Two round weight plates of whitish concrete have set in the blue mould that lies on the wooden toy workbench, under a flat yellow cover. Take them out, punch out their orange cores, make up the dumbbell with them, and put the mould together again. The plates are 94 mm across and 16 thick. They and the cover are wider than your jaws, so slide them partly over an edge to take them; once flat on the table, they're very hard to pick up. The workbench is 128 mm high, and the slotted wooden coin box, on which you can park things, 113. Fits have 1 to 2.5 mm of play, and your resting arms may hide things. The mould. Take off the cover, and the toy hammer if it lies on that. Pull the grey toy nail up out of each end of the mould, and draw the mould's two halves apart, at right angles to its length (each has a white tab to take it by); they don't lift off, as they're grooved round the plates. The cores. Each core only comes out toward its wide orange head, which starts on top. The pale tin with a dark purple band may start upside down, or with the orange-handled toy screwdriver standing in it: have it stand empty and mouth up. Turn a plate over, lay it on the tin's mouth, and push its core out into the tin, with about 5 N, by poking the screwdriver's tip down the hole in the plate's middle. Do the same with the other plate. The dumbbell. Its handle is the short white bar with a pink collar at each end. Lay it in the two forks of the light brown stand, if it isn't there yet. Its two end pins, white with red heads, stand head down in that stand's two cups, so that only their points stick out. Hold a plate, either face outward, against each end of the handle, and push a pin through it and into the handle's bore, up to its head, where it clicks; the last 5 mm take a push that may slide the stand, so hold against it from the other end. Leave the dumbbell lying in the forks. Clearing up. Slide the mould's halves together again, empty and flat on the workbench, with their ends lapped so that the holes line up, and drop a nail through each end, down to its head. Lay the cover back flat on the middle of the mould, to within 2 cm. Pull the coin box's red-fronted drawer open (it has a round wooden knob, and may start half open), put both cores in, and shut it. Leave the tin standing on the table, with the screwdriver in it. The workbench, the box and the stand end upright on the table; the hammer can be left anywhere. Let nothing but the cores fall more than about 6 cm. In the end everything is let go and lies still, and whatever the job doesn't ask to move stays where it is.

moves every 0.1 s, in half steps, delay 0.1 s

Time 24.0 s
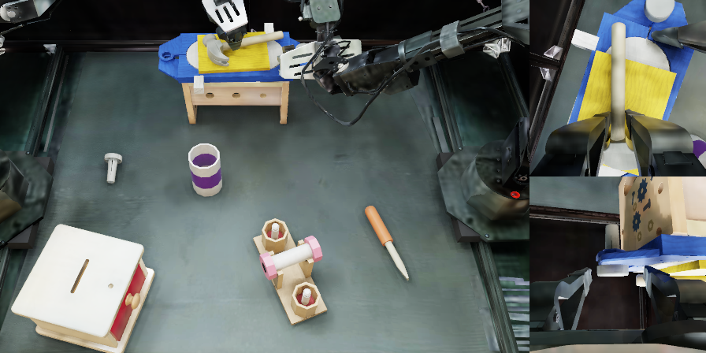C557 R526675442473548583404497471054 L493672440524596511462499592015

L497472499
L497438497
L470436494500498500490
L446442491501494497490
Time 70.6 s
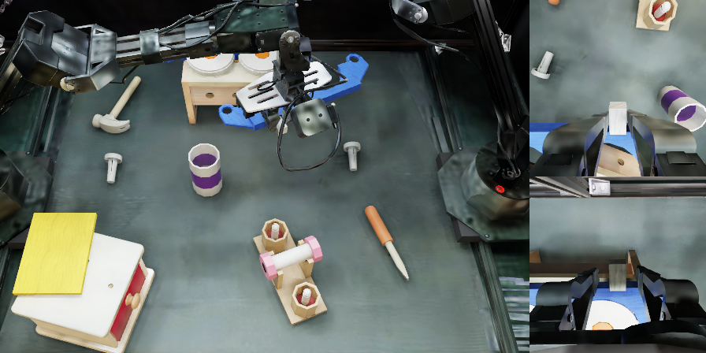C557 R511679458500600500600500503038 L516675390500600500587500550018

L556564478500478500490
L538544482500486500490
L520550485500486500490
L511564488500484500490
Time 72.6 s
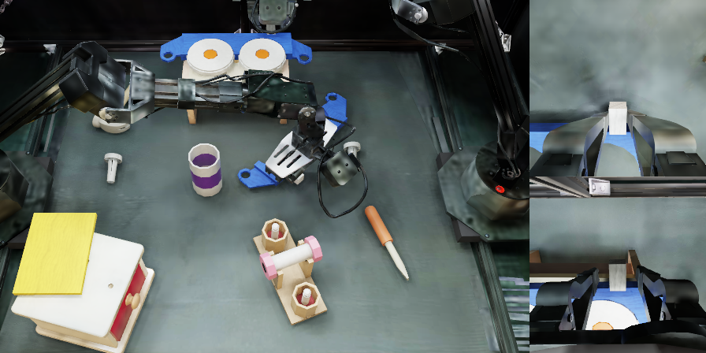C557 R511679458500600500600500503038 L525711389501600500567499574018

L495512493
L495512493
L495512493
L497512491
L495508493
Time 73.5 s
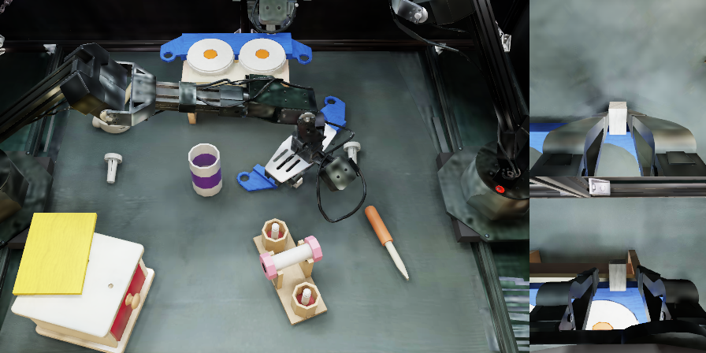C557 R511679458500600500600500503038 L524712388500600500567500574018

hold
R501500502501500502500
R502498506503502501500
R503500503
R504502501
R504502499
R504502501
R504502499500500500462 L500500500500500500519
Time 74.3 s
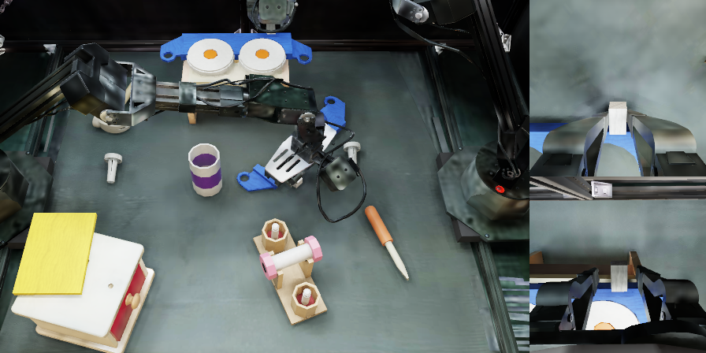C557 R511679459499600501600501503038 L524712388500600500567500574018

R504502499500502500462 L500500500500500500519
R503500501500500500476 L500498500500500500513
R503502501500500500483
R502502499500500500483
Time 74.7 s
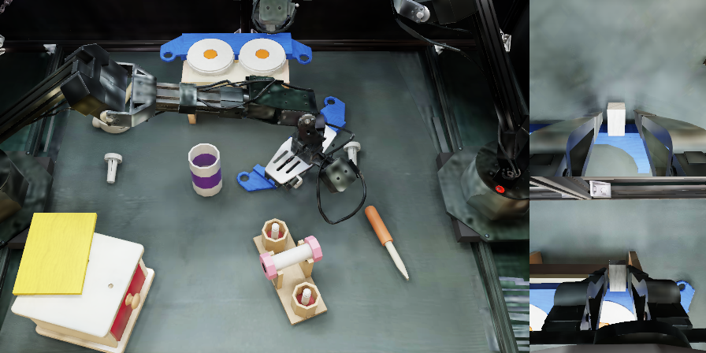C557 R511679459499600501600501503017 L524712387500600500568500574035

R501502502500500500483
hold
L501476502
L501454502
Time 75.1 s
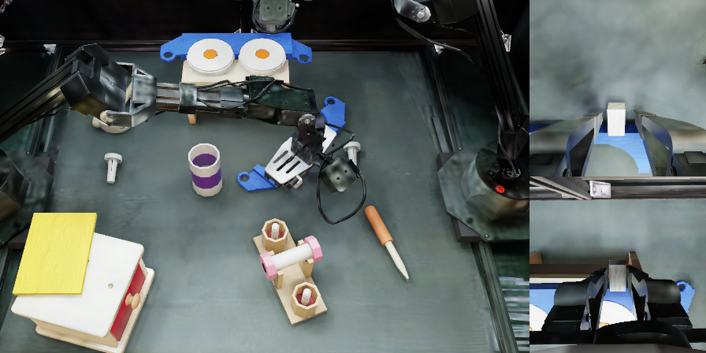C557 R511679459499600501600501503017 L523712387499600500568500574035

L505432502
L510416503
L510432503500500494500
L511446502501500491500
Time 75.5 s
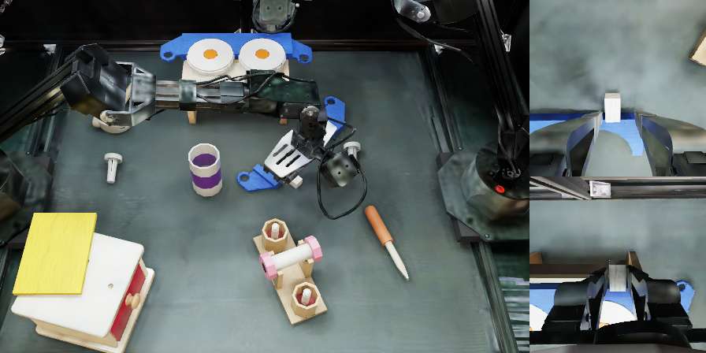C557 R511679459499600501600501503017 L522706387496600500567503574035

R500500487 L511460502501500491500
R500502477 L512464504502500493500
R501502468 L510466503502500493500
R498500458500496500490 L512468504502500493500
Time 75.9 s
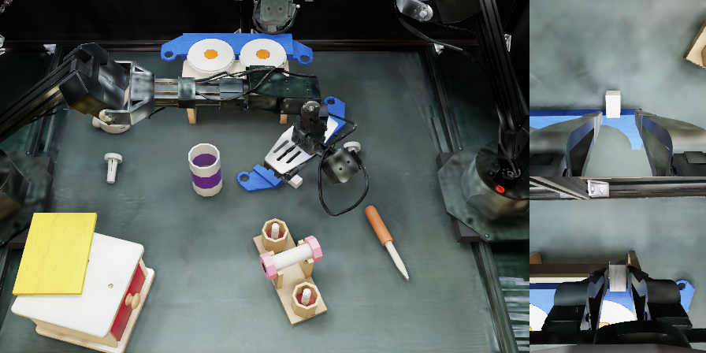C557 R512679458499600501600501500017 L523704387497600500567502574035

R496500453499494498490 L509476501500500494500
R490500446497492499490 L505482502
R486500443498492501490 L503488501
R485500440498492501490
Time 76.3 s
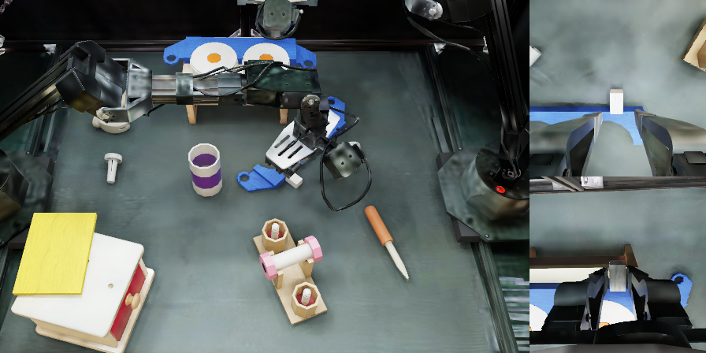C557 R514679454500600501600500500017 L524701387500600500567500574035

R484500438498492501490
R484500438498492501490
R485502450498492501490
R484500461498492501490
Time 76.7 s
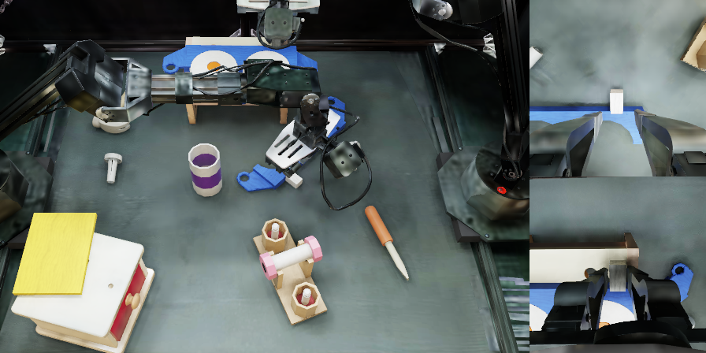C557 R514679448500600501600500502017 L524701387500600500567500574035

R486500471498494501490
R486500473498494501490
R486500473500494500490
R486502473
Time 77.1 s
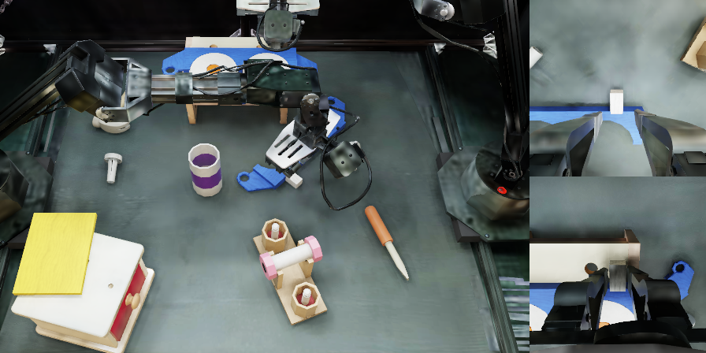C557 R514679448500600501600500502017 L524701387500600500567500574035

R488502477501494502508
R490504484
R493504505
R498504524
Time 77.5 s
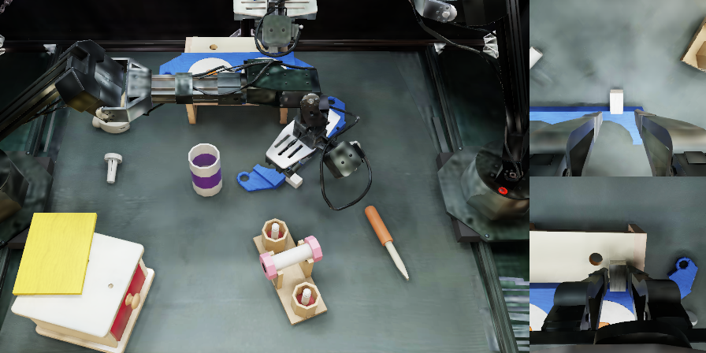C557 R512679445499600502600501504018 L524701387500600500567500574035

R495504535
R498504547
R500504553
R505502556
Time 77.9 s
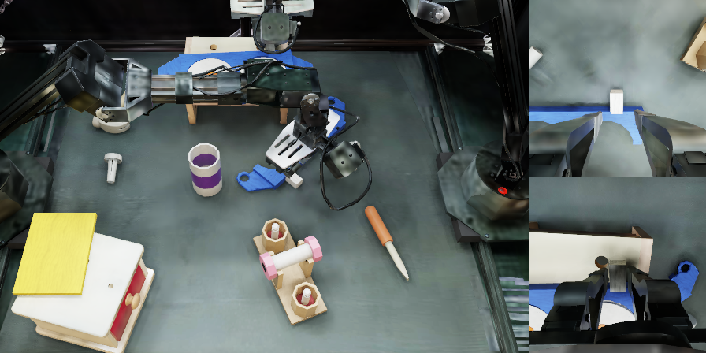C557 R510679447499600501600501508018 L524701387500600500567500574035

R508504552502506499500
R509504544
R508504540
R510504541
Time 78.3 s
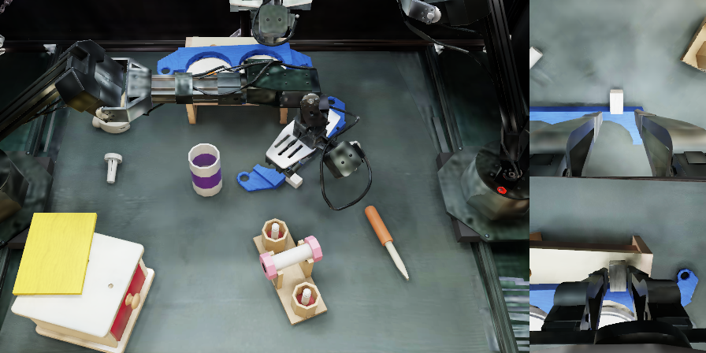C557 R510679451499600501600501507018 L524701387500600500567500574035

R509502544
R511504545500506500500
R511502543
R513504536
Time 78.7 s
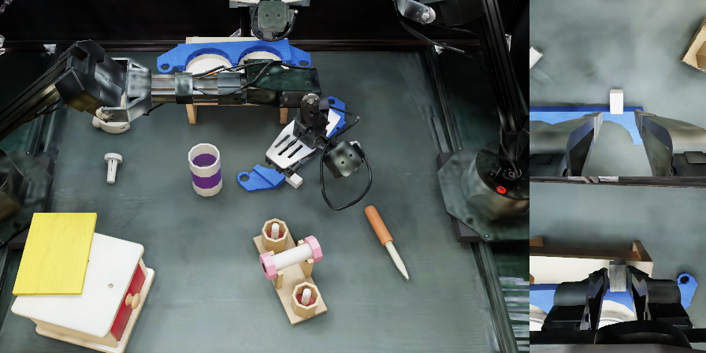C557 R510678454499600500600501507018 L524701387500600500567500574035

R511504530
R511504526
R511504526
R511504526
R509506526
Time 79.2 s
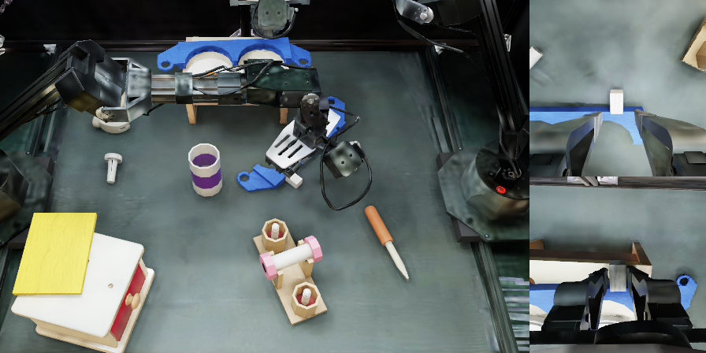C557 R510679455499600500600501506018 L524701387500600500567500574035

R510502524
R505500515
R502502506
hold
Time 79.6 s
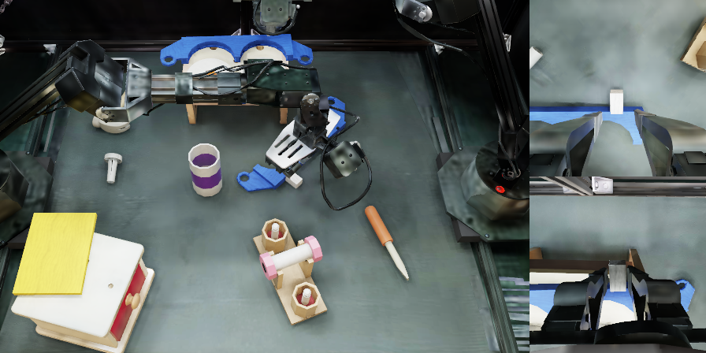C557 R511679458499600501600501504018 L524701387500600500567500574035

hold
hold
R500500500499500498520
R500500500500500500520
R501500497499500498512
